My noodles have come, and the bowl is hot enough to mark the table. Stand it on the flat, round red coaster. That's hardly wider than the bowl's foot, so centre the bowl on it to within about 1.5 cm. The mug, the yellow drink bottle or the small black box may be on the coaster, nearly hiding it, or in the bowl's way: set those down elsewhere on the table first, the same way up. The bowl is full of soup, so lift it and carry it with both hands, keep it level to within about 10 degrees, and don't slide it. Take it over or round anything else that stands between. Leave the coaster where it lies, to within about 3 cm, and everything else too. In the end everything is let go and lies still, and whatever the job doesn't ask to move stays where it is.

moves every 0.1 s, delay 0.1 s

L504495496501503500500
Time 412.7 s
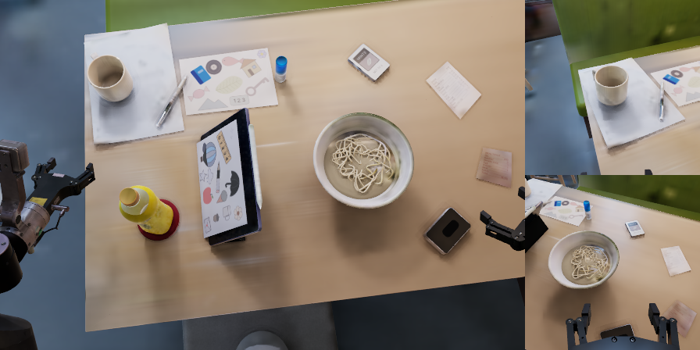C574 R599677287459557571586499551071e602673172 L406715315511560579599501486071e412698188

L508490492501506499500
L516479483502513499495
L523471475503518499495
L526465469504522499495
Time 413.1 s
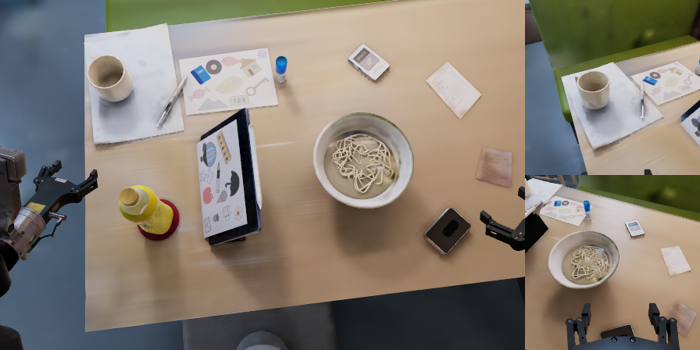C574 R599677287459557571586499551071e602673172 L412709310524558578596499472068e408694184

L529462466504524499500
L529461465504524499500
L530461465505525499500
L526465468504523499500
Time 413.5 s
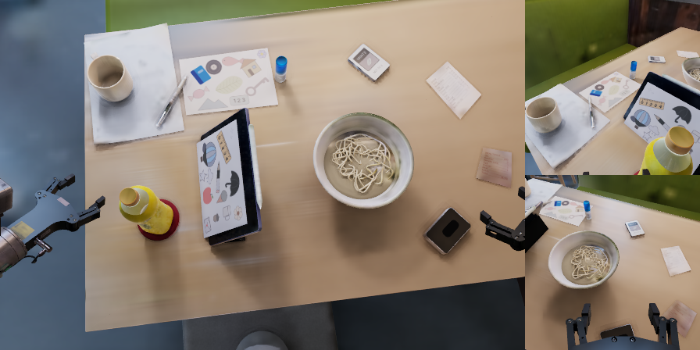C574 R599677287459557571586499551071e602673172 L425693295553551568580498440065e399685176

L524468471503520499500
L517477481503514499500e484477494
L510485488502509500500e485477493
L503496493500504501500
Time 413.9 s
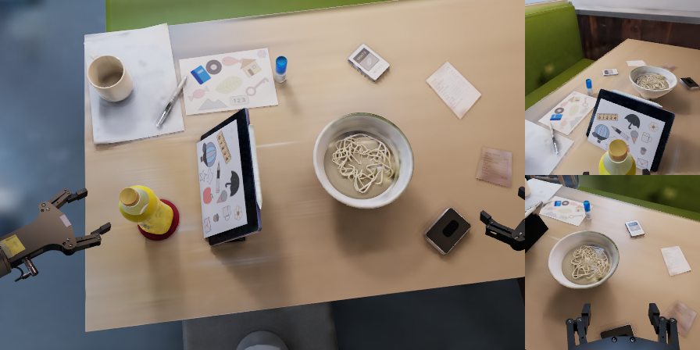C574 R599677287459557571586499551071e602673172 L434681284570547554561500421065e393678174

L501499498
hold
hold
L503502502
L506505505
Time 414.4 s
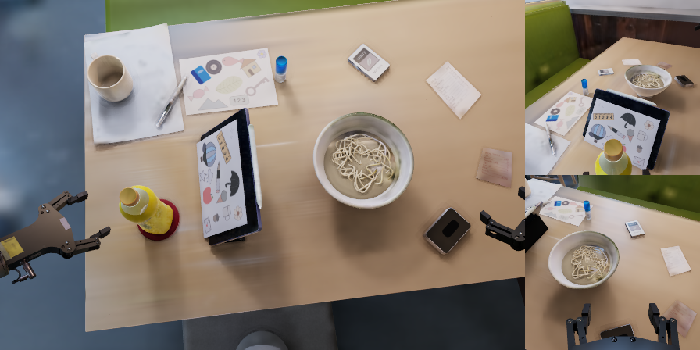C574 R599677287459557571586499551071e602673172 L434681283571547553560500420065e392675174

L513511511
L517515515e491493507
L519515515e490492509
L518515513
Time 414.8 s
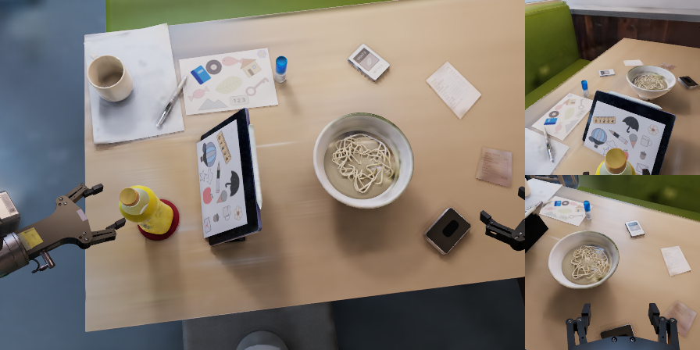C574 R599677287459557571586499551071e602673172 L440685288571547553560500420065e390674176

L515511511
L512508509
L507505507
L504504505
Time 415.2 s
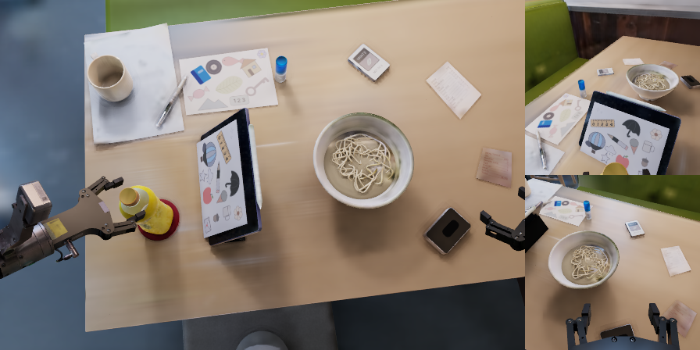C574 R599677287459557571586499551071e602673172 L446689292571547553560500420065e388674180

L502502503500499500460
L500501501500499500460
L500500500500500500460
L500500500500500501476
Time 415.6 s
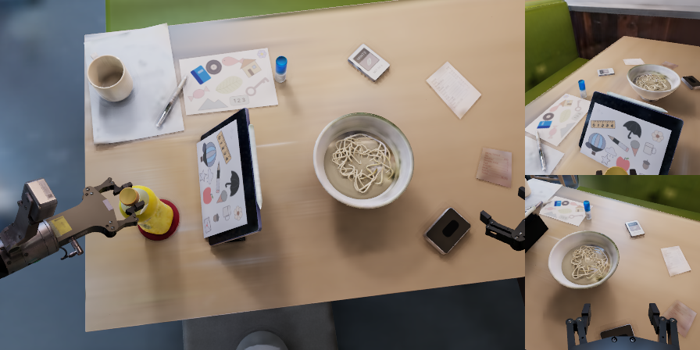C574 R599677287459557571586499551071e602673172 L447690293571547553560500420032e388674181

L500500500500500501481
L500500500500500500481
L499500501500500500481
L499497500
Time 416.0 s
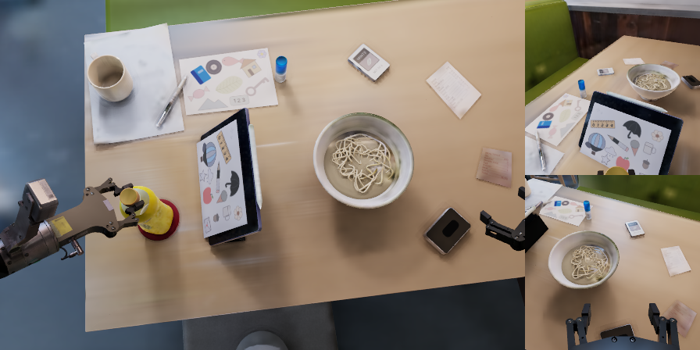C574 R599677287459557571586499551071e602673172 L447690293571547553560500420030e388674181

L500494500
L500488500
L501483500
L501485500
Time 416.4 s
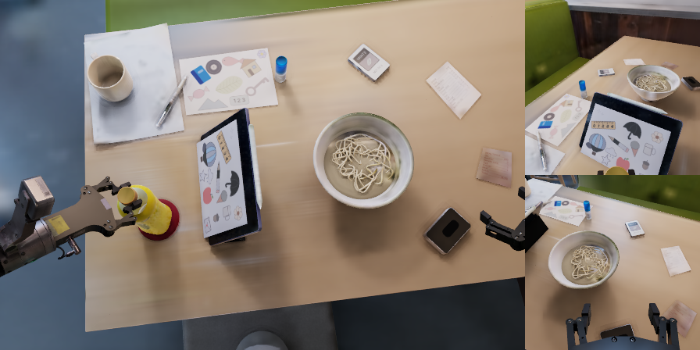C574 R599677287459557571586499551071e602673172 L446687293570547553560499420030e388674182

L501488500
L501493500
L501497500
hold
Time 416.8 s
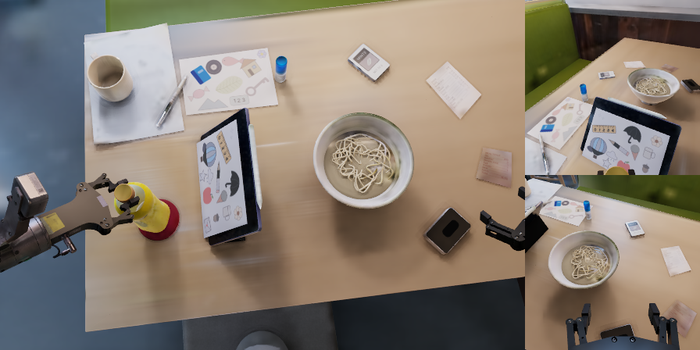C574 R599677287459557571586499551071e602673172 L446684293570547553560500420030e387673183

hold
L497499504500499500490
L493499508500497500490
L484501518500493500490
L478502526500491500490
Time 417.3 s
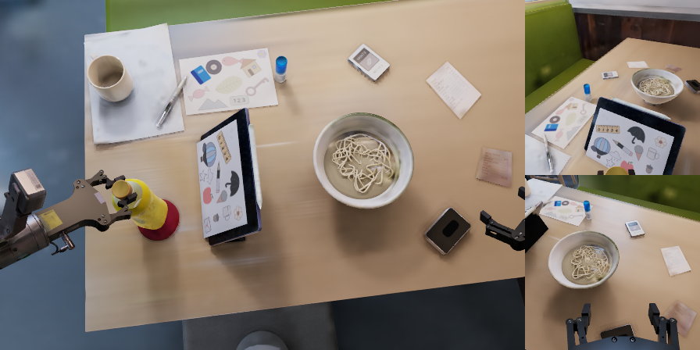C574 R599677287459557571586499551071e602673172 L444684296569547555563500422030e387674184

L472503534500488499490
L468503538500486499490
L467502539500485500490
L467502540500485500490
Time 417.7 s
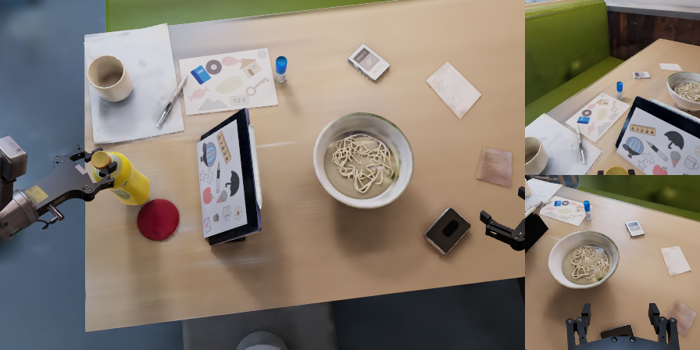C574 R599677287459557571586499551071e602673172 L433685310557548567576500435030e387676190

L470502536501487499490
L473503532501489499490
L481507524500492500490
L487509517500495500490
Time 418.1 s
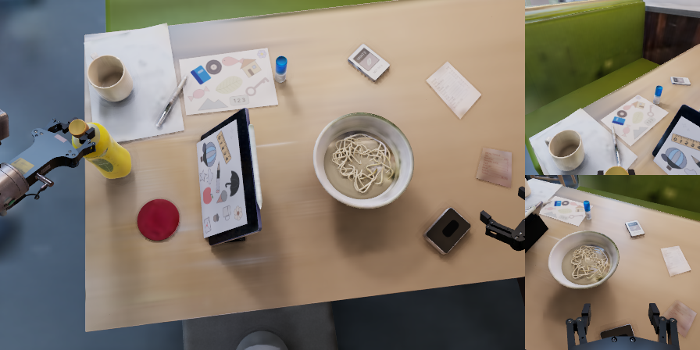C574 R599677287459557571586499551071e602673172 L421687324544547576586500449030e388679198

L494510508
L498509503
L500507501
L499506500
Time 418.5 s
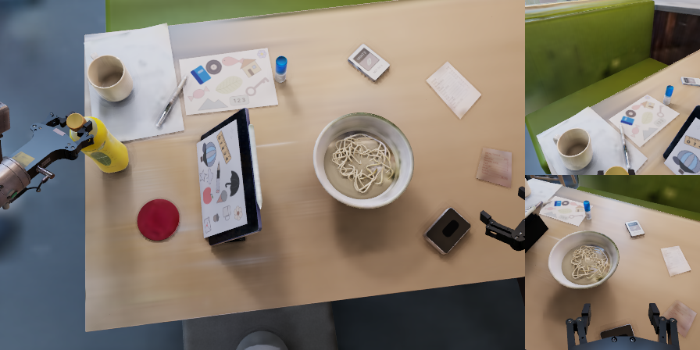C574 R599677287459557571586499551071e602673172 L419690327542547578588500452030e389680200

L499503500500499500527
L499502500500499500527
L500501500500500500521
L500501500500500500505
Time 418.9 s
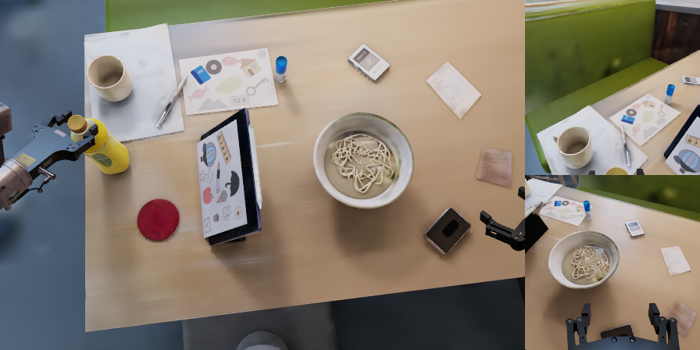C574 R599677287459557571586499551071e603673172 L419691327542547578588500453053e389680199

hold
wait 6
R498504505498499501494 L498498497
R495508510497498502494 L497496494
R490516522494496503482 L495487487
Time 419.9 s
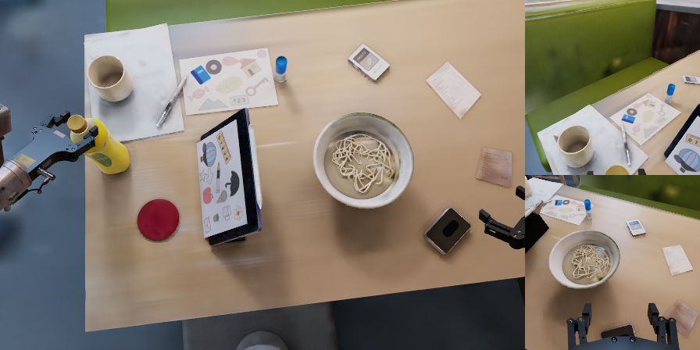C574 R599678288458558570586501551068e605672174 L419691327542547578588500453055e389680199

R486523531491494505485e534479530 L494480482
R481528539488492506481e540474543 L505477482500502502495
R481536541485492506488 L517476484501504503495
R479535544486491506492 L539481487502508506488
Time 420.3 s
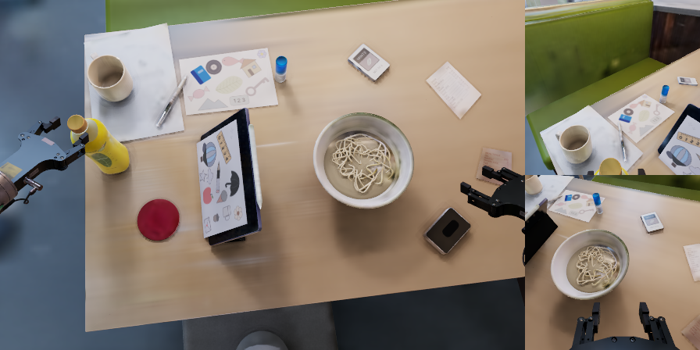C574 R593688302447563557581516557045e617665188 L419683320542547577587501451053e387678195

R480534545486491506500 L553488489502510508491
R481533545486492506500 L564494491503514511492
R478525534490492505500 L566497492504517513500
R490518523493495501500 L540498495503511508500
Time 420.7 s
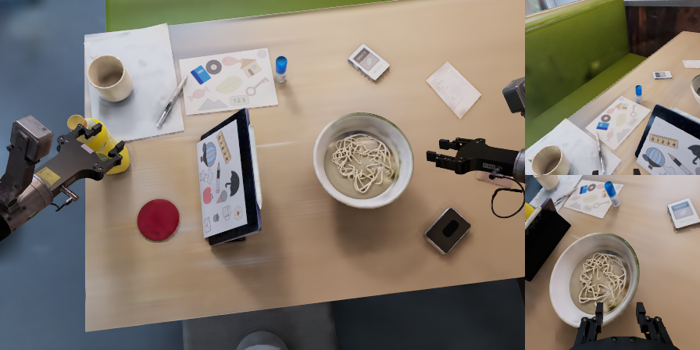C574 R583701319433564537569537562041e627654214 L440680315548550572577514438042e386676198

R506511515495499498500e498493525 L513497498501504502500
R505514525494499500500e485538532 L527499497502508507500
R487516536493496506500 L554500493504516513500
R480511535494495507500e472537551 L568498490505520515500
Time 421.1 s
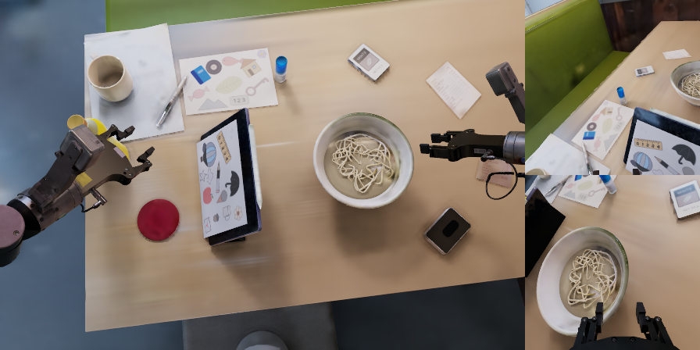C574 R584710325431567528567543561041e626652228 L453680314552553567566524429041e385674205

R482503530496496506500e477517543 L567497491505520515500
R492498517 L568497491504521514500
R498498507 L568497491505521514500
L565504493505521516500
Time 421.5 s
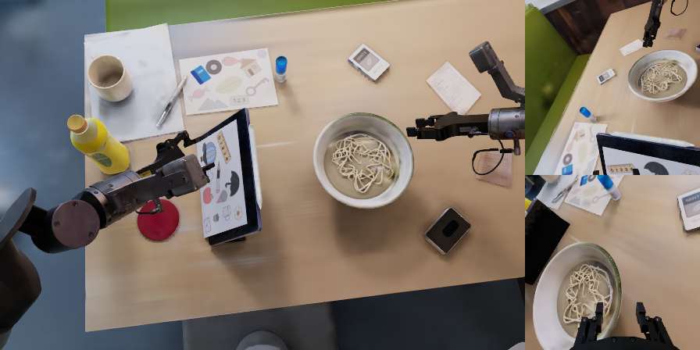C574 R579712334426564521561550561041e620660242 L480680309557560555537541417041e388671225

L561512493505522517500e520478558
Re503492500 L556524493506524518500e522476551
Re504490500 L551534493506526520500
R503500500 L549541493505526521500
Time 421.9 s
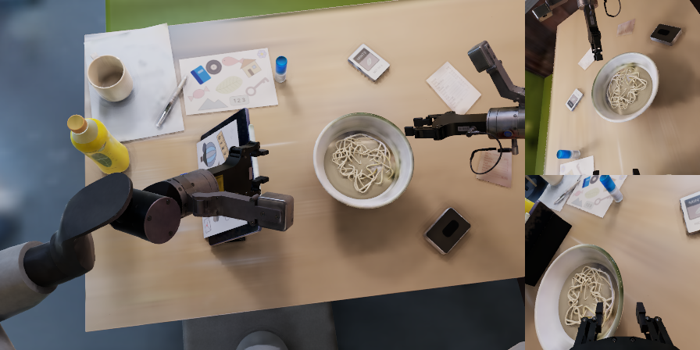C574 R579712334426564521561551561041e620659242 L505687305557570542496554416041e398664247

L548542494506526521500
L544540494505524519500
L541537495505522518500
L529527498504515513500
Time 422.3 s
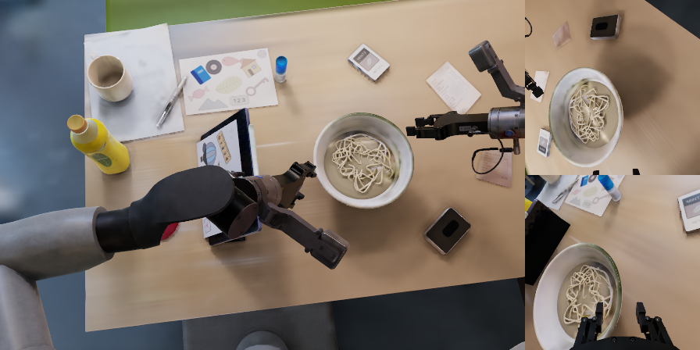C574 R579712334426564521561550561041e620658242 L524704302549582529452553430041e414657262

L518517498502510508500
Re502493500 L507508500501504504500
Re502493500 L501502501
L498500502
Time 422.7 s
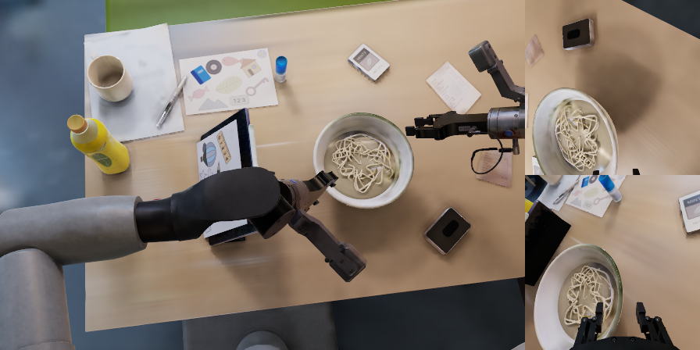C574 R579712334426564521561550561041e621657242 L531710300544586526439550439041e424655267

L498500501
L499501501
hold
hold
